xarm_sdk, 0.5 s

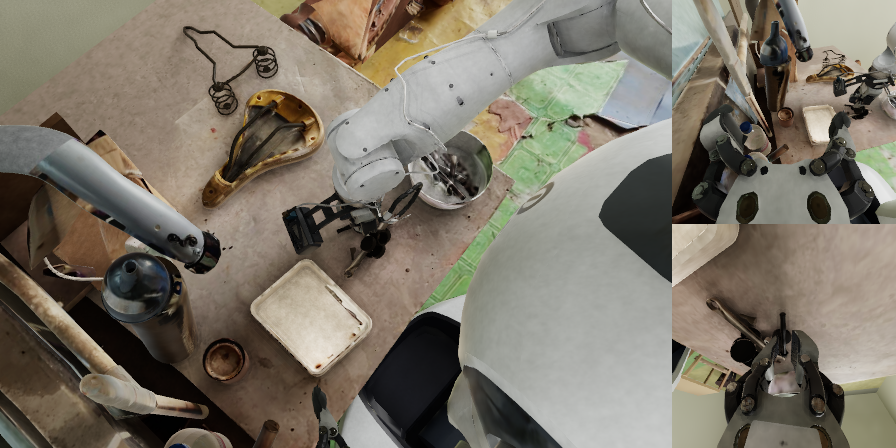R 335 -42 21, 0 1 -100, 92 -38 0, 17. L 186 274 258, 97 -12 -20, -13 -99 -5, 120. Camera 123 225 929, 24 -24 -94, -71 -70 0
right.set_servo_cartesian([335.3, -42.3, 20.9, -180.0, -0.5, 67.5])
right.set_gripper_position(118)
left.set_servo_cartesian([186.4, 274.1, 257.6, -166.7, -78.4, -20.5])
left.set_gripper_position(850)

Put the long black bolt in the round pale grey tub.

right.set_servo_cartesian([333.3, -42.4, 17.9, -179.8, -0.4, 67.8])
right.set_gripper_position(114)
left.set_servo_cartesian([186.5, 274.3, 257.7, -166.7, -78.4, -20.6])
